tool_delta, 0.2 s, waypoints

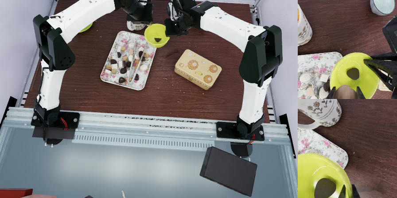R 94 663 565, -35 85 40, 93 26 27, 8. L 7 596 564, 43 85 32, 88 -32 -34, 28. Camera 780, 1 94 34, 100 -1 0

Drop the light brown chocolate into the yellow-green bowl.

R500500500500500500494 L481515529497493497495
